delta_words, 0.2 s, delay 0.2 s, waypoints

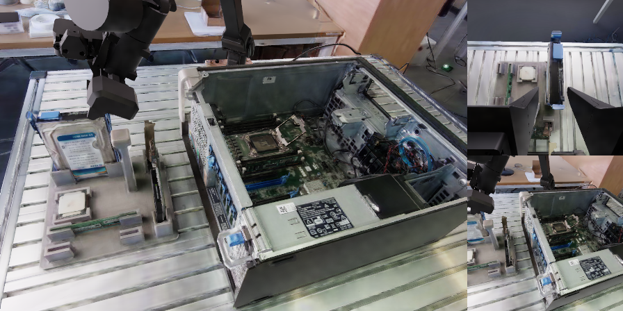R -193 308 378, -52 84 -17, -31 0 95, 37. Camera 487, 8 72 68, 99 -11 0

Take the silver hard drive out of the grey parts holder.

R left 21 down 34 near 4 tipaway 0 open 7
